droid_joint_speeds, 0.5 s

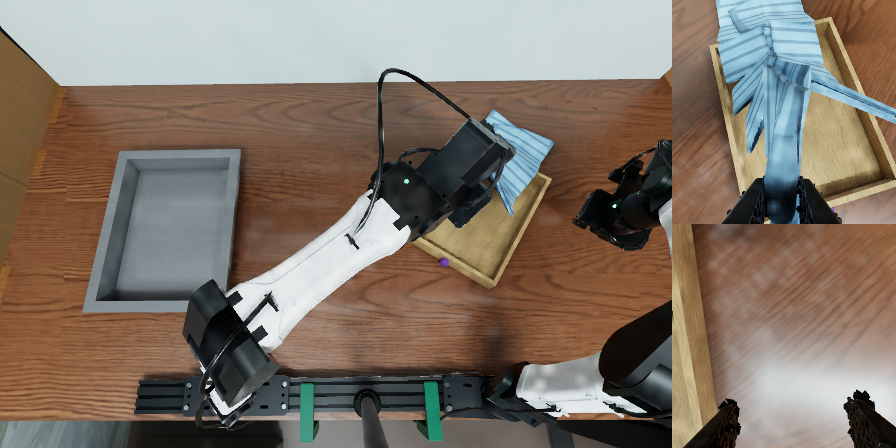R joints -29 98 76 -56 0 1, 303 -429 128, 16 -10 -98, -53 -85 0, 44. L joints -52 111 106 -42 0 0, 335 -162 246, 43 -52 -73, -77 -64 0, 11. Camera 64 35 799, 35 3 -94, 1 -100 -3

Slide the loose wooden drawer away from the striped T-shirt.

[0.00, 0.00, 0.00, 0.00, 0.00, 0.00, 0.50, 0.08, -0.18, -0.13, 0.28, 0.01, -0.59, 1.00]
